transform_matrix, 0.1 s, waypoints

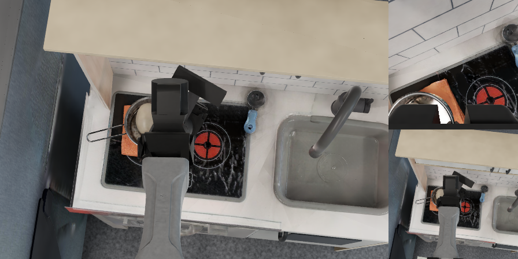R 405 37 68, 46 -6 -89, -38 -92 -13, 4. Camera 161 -30 1217, 22 2 -98, 10 -99 0
matrix: 0.805 -0.378 0.456 0.405 -0.397 -0.916 -0.060 0.037 0.441 -0.133 -0.888 0.068; gripper: 0.004

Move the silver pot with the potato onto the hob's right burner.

matrix: 0.798 -0.375 0.471 0.407 -0.395 -0.917 -0.060 0.038 0.454 -0.139 -0.880 0.071; gripper: 0.000
